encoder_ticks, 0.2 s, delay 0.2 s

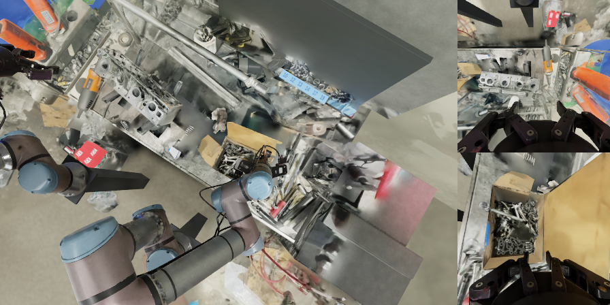R joints 56 -89 127 -143 -76 50, 505 -384 124, 34 5 -94, 93 14 34, 43. L joints 72 -127 113 -104 -81 -15, 371 339 421, 51 -1 -86, 1 100 -1, 88. Camera 362 -325 1170, 10 7 -99, 54 -84 0
2686,1030,3496,425,1181,2616,43,2867,598,3329,869,1122,1877,88

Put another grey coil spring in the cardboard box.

2696,974,3545,436,1170,2449,43,2867,598,3329,869,1122,1877,88
